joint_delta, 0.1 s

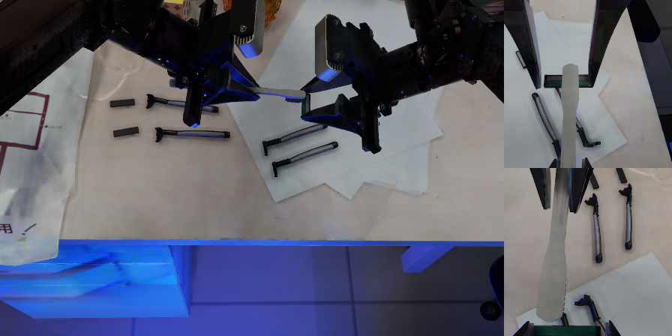R joints 10 103 82 -50 -48 -68, 362 -111 148, 6 76 -64, 100 -7 0, 37. L joints -27 116 104 -49 47 56, 365 -30 173, -7 -79 -61, -100 9 -1, 10. Camera -1 -1 697, 44 -5 -89, -1 -100 5

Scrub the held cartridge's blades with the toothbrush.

R500500500500500500463 L476511500534469477490
